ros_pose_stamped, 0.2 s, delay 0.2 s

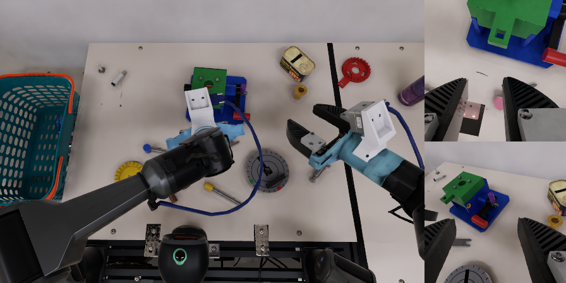R 309 -217 193, 70 55 -44, 52 -83 -20, 68. L 310 1 104, 45 8 -89, 20 -98 1, 36. Camera 109 -27 685, 29 1 -96, 1 -100 -1
right_pose: {position: {x: 0.3088, y: -0.2167, z: 0.1927}, orientation: {x: -0.829, y: -0.186, z: -0.475, w: 0.228}}
right_gripper: {position: 0.0677}
left_pose: {position: {x: 0.3101, y: 0.0015, z: 0.1040}, orientation: {x: -0.967, y: -0.097, z: -0.236, w: 0.020}}
left_gripper: {position: 0.0358}

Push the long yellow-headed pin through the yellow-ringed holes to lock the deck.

right_pose: {position: {x: 0.3087, y: -0.2168, z: 0.1926}, orientation: {x: -0.830, y: -0.186, z: -0.475, w: 0.228}}
right_gripper: {position: 0.0686}
left_pose: {position: {x: 0.2815, y: 0.0067, z: 0.0917}, orientation: {x: -0.971, y: -0.213, z: -0.111, w: 0.003}}
left_gripper: {position: 0.0439}
